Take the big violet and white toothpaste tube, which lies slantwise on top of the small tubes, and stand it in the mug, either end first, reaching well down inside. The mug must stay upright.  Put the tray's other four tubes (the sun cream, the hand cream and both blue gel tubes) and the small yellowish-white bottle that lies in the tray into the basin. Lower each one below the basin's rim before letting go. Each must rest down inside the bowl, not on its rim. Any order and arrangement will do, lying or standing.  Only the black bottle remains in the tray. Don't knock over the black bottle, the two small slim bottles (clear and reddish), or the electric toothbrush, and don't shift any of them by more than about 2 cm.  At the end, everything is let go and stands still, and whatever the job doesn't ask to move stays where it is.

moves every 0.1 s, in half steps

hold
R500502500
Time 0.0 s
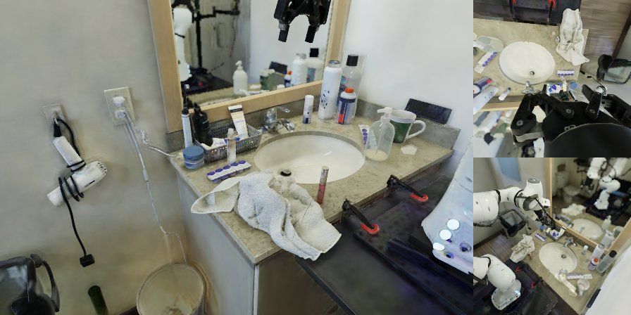C531 R540530435485599502418489444088e630450345

R489522522504502501500
R480542541509502504500
R473560559514504504500
R469572569516504504500
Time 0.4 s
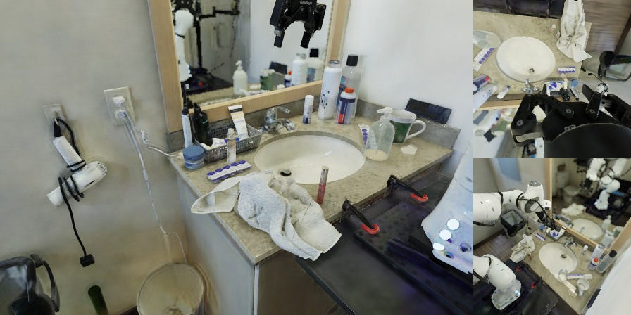C531 R537535439482598506417488445088e628450347

R470576573517506501500
R471574575517506501500
R471572576519506501500
R471570576519506501500
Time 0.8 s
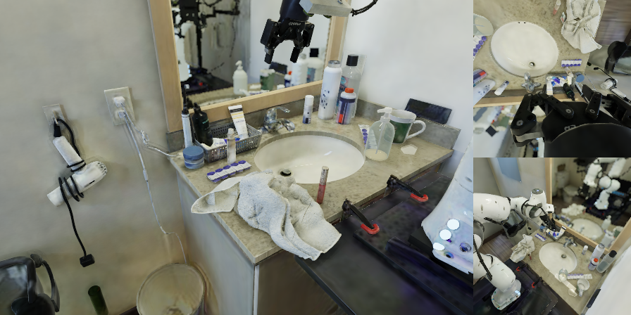C531 R533546449481597514416491446088e622449355

R470568577519506501500
R469568575518506503500
R469568575518506503500
R469570575518506503500
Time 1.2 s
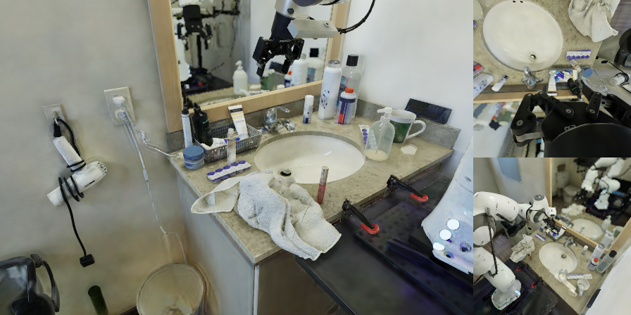C531 R529557459479595522415494448088e615450364

R467570576518506503500
R465568574516506504500
R461568575516506504500
R457566578514506504500
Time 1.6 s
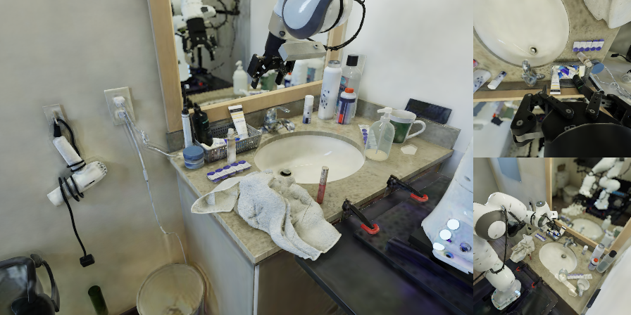C531 R525567467479593530414497449088e608452374

R456566581514506504500
R455568583514504504500
R458570587514504504500
R455572585512504505500
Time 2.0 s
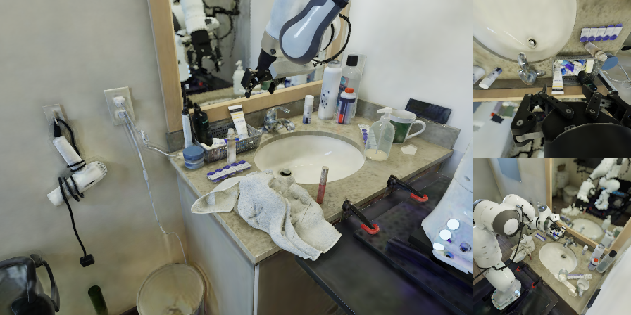C531 R521578477478591536413498451088e601457385

R454570579511504503500
R454562573511504503500
R457548562509502504500
R461538554509502504500
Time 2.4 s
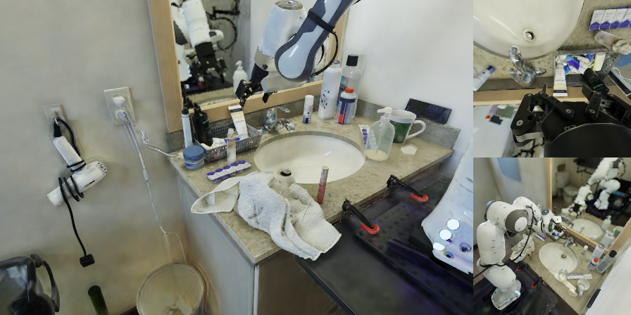C531 R516587484478589539412499453088e593463393

R468530548509502502500
R473524545509502502500
R475518538507500502500
R478514533507500502500
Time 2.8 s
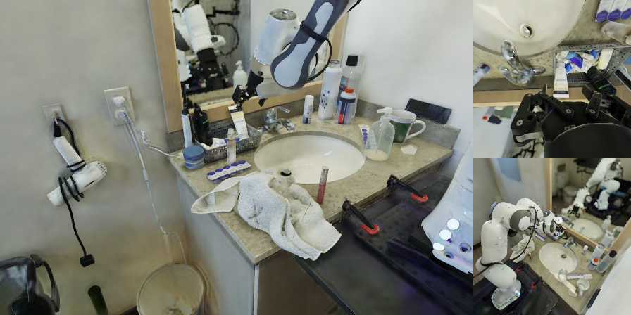C531 R514592488477588541412499453088e588467396

R482512532507500502500
R483510530506500500500
R483510528
R483510528
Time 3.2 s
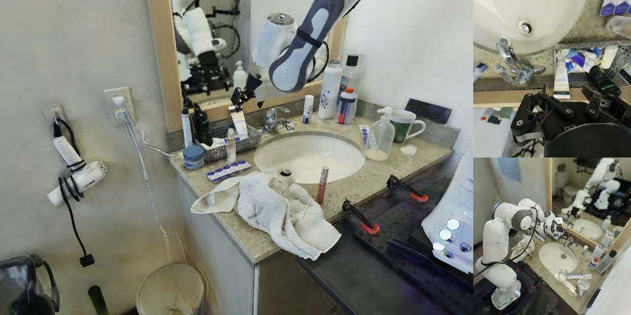C531 R513594490478588542412500453088e586469398

R486506525
R487502520
R490498517
R490496515
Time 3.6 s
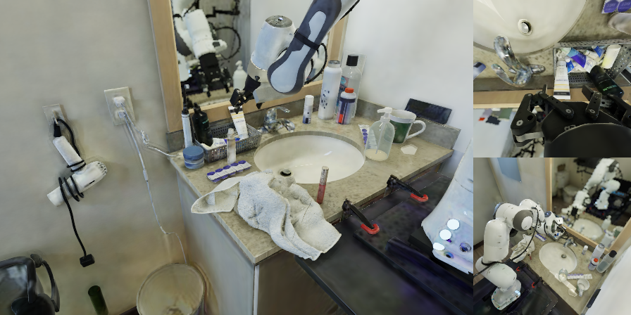C531 R512595491478588542412500453088e585471399

R492494515
R492494515
R493496512
R494500508
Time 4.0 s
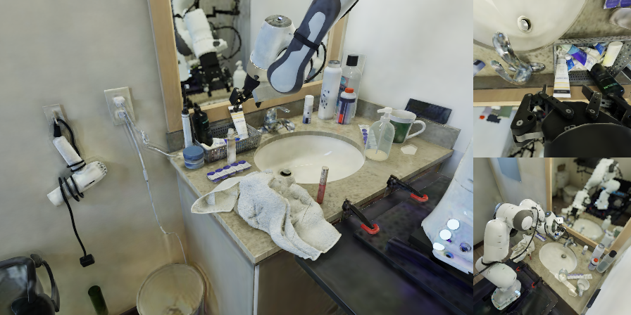C531 R511594493477587543412500453088e585471399

R497502505
hold
hold
hold
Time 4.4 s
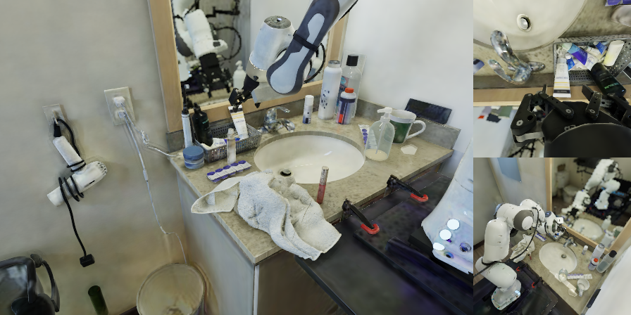C531 R511595494477587544412500453088e584472399

hold
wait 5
R494514508501498502489
R484532519501494502489
R479550529500494500491
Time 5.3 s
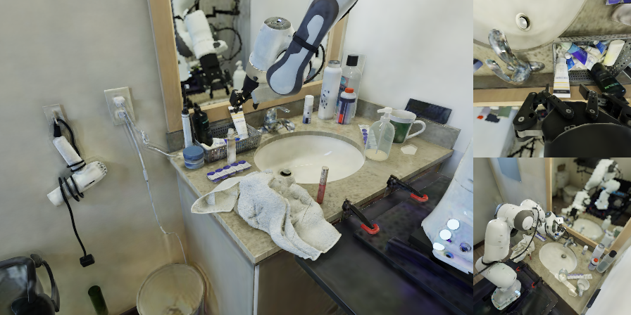C531 R510596494477587544412500453076e584473400

R477560536500492500500
R477560536500492500500
R479544529501494502500
R482536524
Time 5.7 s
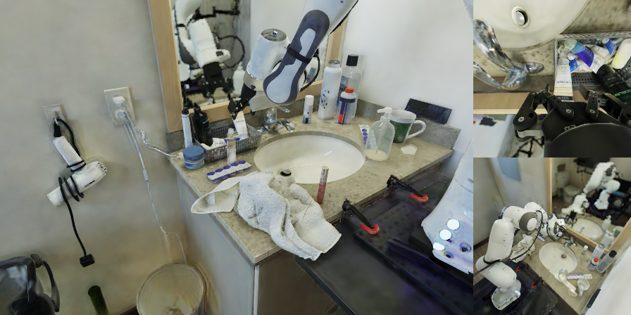C531 R508604498476587543412500452076e580479405

R483530519
R484526519
R486524518
R490520515
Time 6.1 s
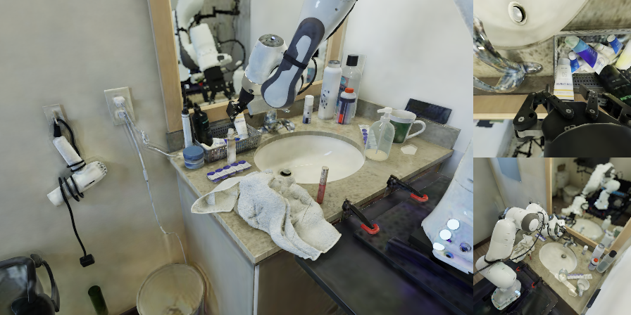C531 R507607500476587544413500451076e579482407

R491518513
R491518513
R491520513
R491518513
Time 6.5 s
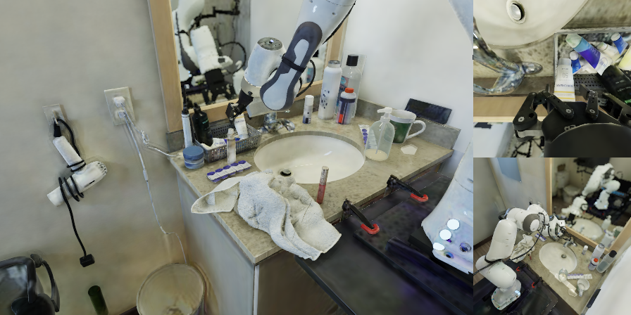C531 R506609501476587544413501451076e578484408

R493514510
R494510508
R495506505
R495504505
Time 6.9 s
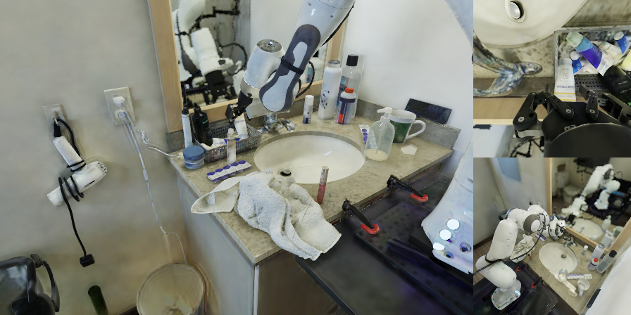C531 R506610501476587544413501451076e577485409

R497502503498498501460
R497502503498498501460
R498502501498498501460
R499502498500500500460
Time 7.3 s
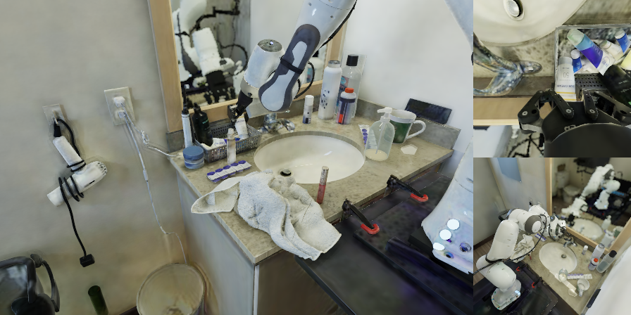C531 R505610502475587543414500450051e578486410

R501502498499500498460
R501502498499500498460
R501502498499500498460
R501502498499500498460
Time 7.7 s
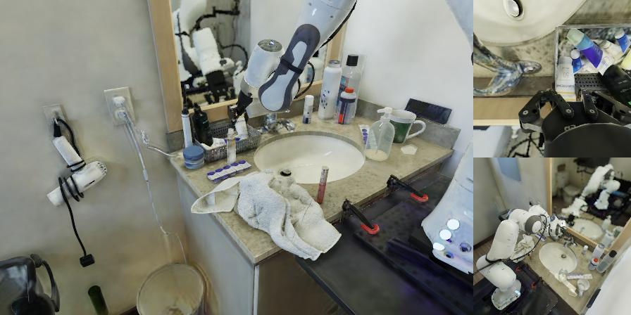C531 R505610502474587543414500450049e578486410

hold
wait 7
R507476490
R514450482
R524408468
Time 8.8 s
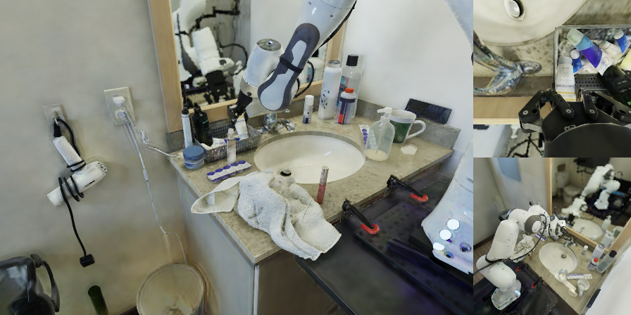C531 R505609502475587543414500449049e579484409

R533368455
R557356445496502499490
R576360437491502498490
R598392435486502496490
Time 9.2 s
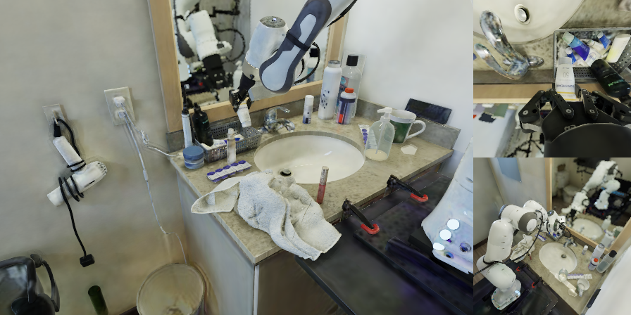C531 R509594498477588541413500450049e586474403

R614424439484502494490
R622454445481502493490
R620474448479504491490
R615482451479504491490
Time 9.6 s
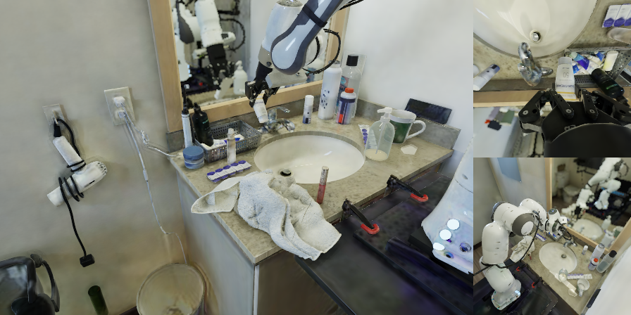C531 R524589492482593532412499452049e597465399

R612482454481504491490
R610480457481502491490
R611478459481502491490
R612478461483504490490
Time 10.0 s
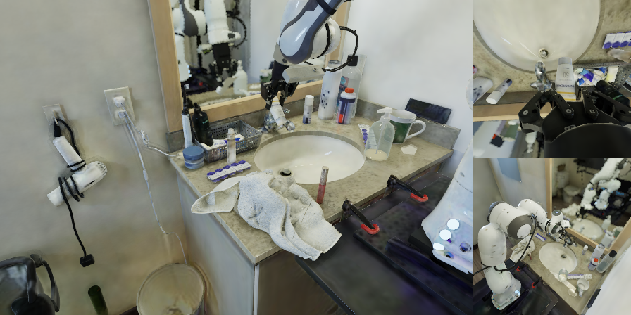C531 R538590487487597520412498453049e603462396

R612478463483504490490
R610484463483504490490
R610488463483504490490
R607498468481506491490
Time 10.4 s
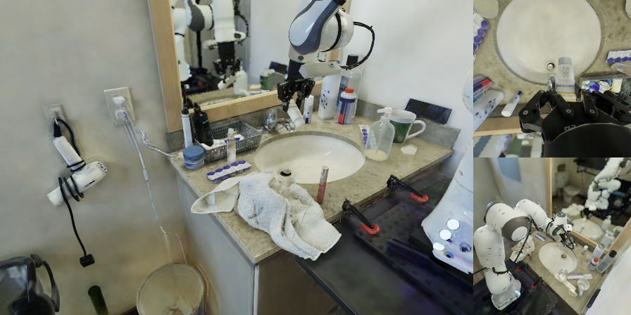C531 R553591482493599509411498455049e607459394

R606508470481506491490
R601520476480506489490
R598530481482506488490
R589546490482506488490
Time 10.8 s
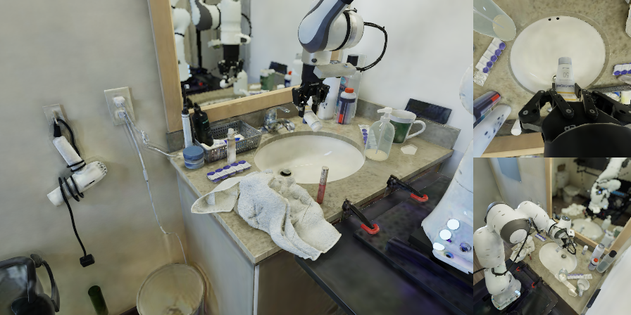C531 R566595478499600497410497457049e609459395

R582560496483506490490
R572572505483504490490
R564580513483504490490
R556584524485504490490
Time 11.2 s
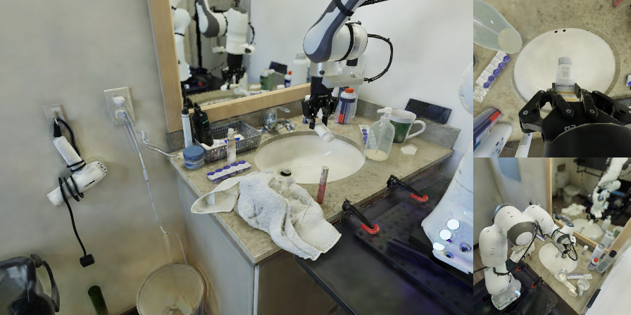C531 R575606475502599486409496460049e610463402

R552586529487504489490
R550588532486504487490
R550588532486502487490
R551590534486504487490
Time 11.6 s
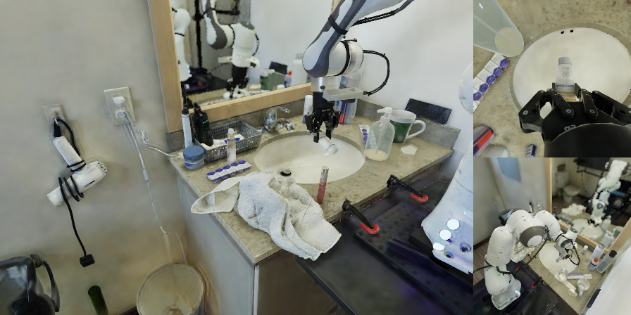C531 R581620475506597477408497461049e608472412

R551590534486504487490
R551590534486504487490
R551590536486502487490
R549586534489502489490
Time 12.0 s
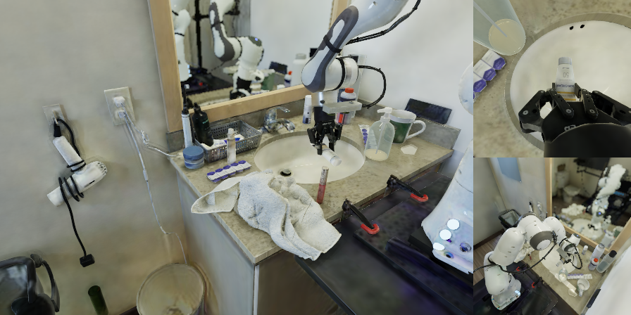C531 R587633476510594467407497463049e607482421

R547580535490502488490
R540564532493502490490
R533552530495500491490
R529540529498500492490
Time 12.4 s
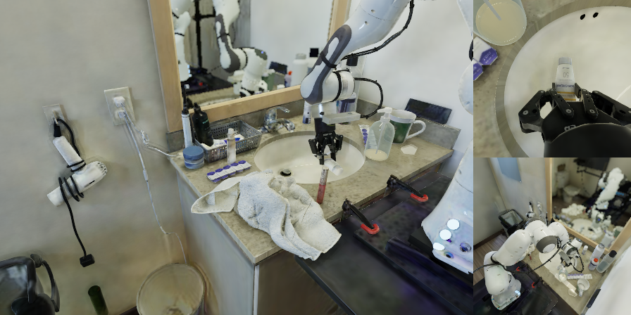C531 R590644477512592462406498465049e606492428

R525532528500500494490
R524526527
R523520525
R523510523
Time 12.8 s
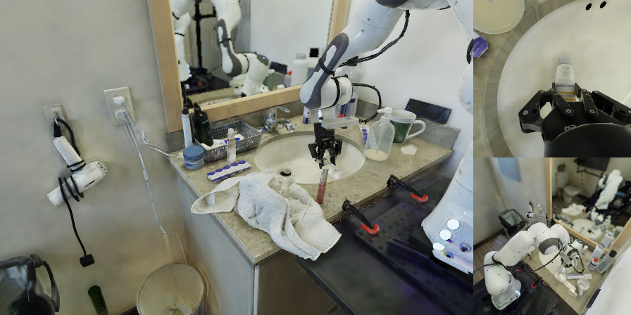C531 R591649477512591460406498465049e606497430

R520508521
R520510521
R520512521
R520514521503498495490
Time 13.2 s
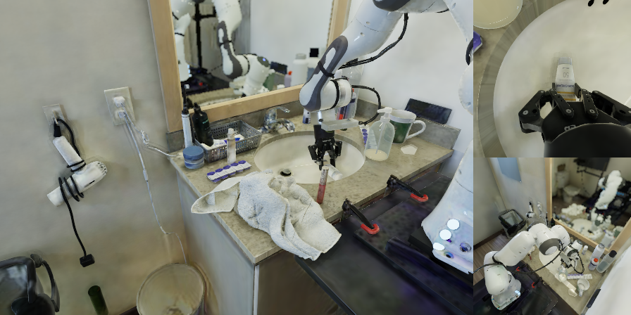C531 R591650477512591460406497465049e606498430

R520510521503498495524
R520506521505498495524
R520500521505498495524
R520496521505498495516
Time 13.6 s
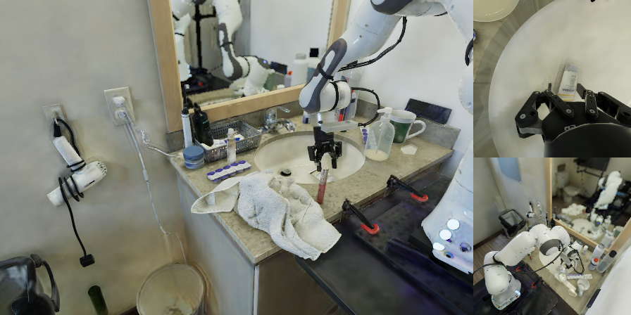C531 R591652477513591460406497465069e606500431

R520494521505500495506
R520496519505500495500
R517496516
R511498509
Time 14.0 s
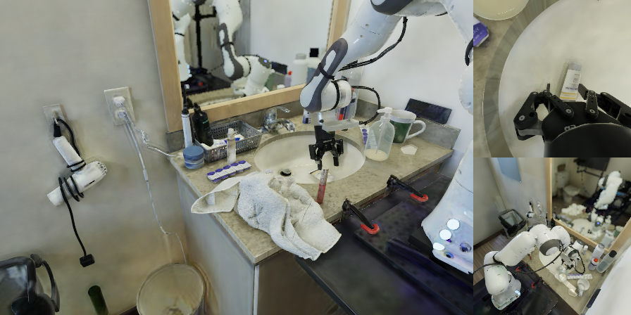C531 R593652480515591461407499464072e606500431

R503498503
hold
hold
hold
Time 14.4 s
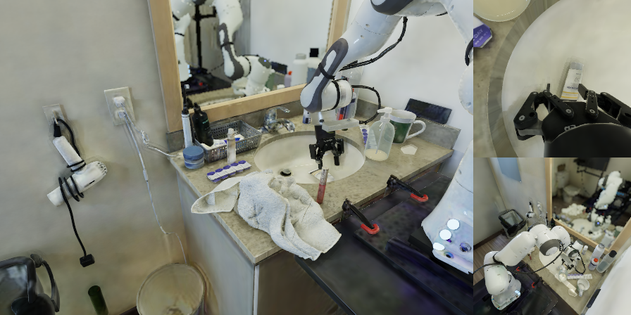C531 R594651480515591462407501464072e606500431

hold
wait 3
R498490499
R498482499
R481444493503496503500
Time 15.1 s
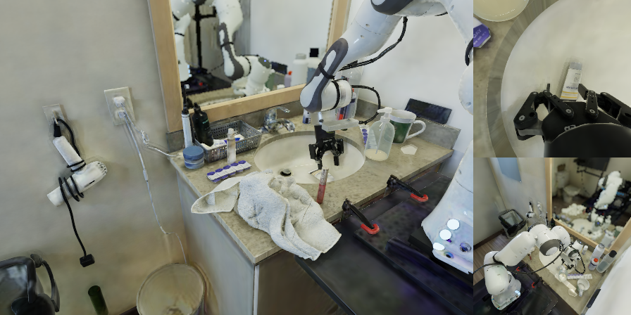C531 R593651480515591462406500465072e606499431

R465406487505492505500
R448390477508490506500
R441386467508486508500
R440394456510486506500
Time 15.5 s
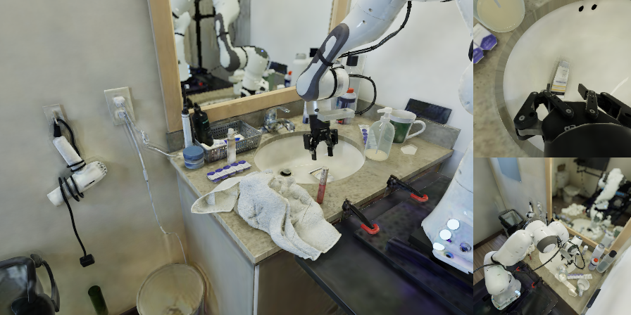C531 R585639481513593466408498461072e606491427

R443406452510484506500
R443416452512484505495
R442422454514484506495
R441424458515486508495
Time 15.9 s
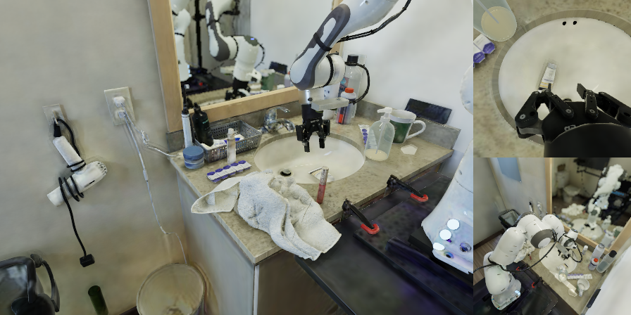C531 R575628476512595470411497454067e604481420

R441424460515486508500
R442422462515486508500
R440422463517486508500
R436424466517486510500
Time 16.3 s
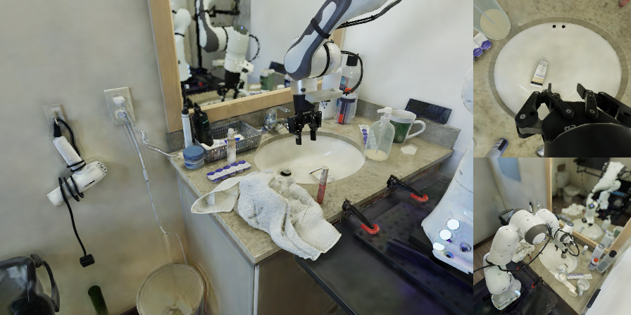C531 R564618473511597476415497447066e603474412

R435426466517488510500
R430432472517486510495
R427436477515486510495
R422446487516486512495
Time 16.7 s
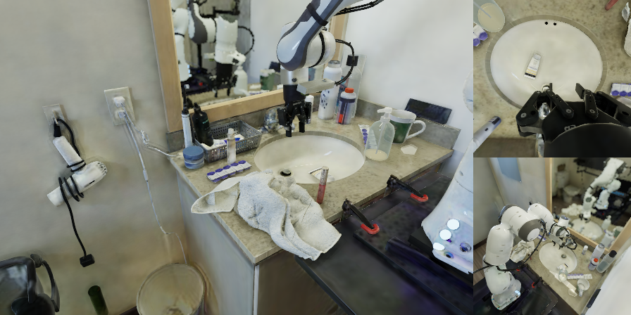C531 R553608470509598484420497441061e601468406

R417454494516486512500
R414466503516486512500
R410474513516486512500
R406484526516486512500
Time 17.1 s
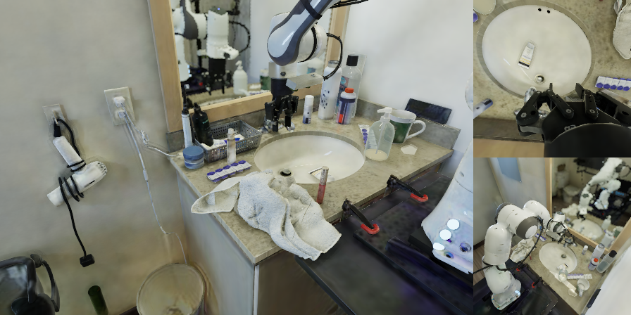C531 R541603470504599491424497435061e599467403

R404492537516484512500
R403504548515484510489
R402516552515484510489
R400526557513484511491
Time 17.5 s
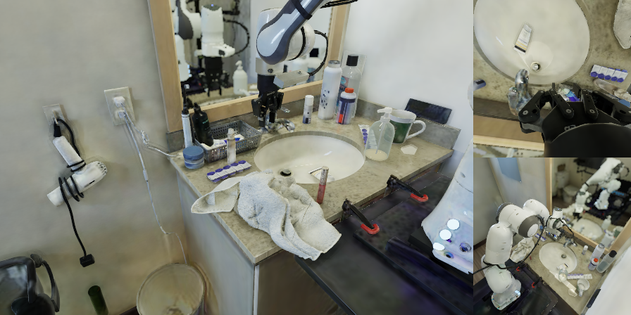C531 R528601475500600498429499429049e596470405

R398530559513486511500
R400530559513486511500
R408526557513486509500
R424522548510488507500
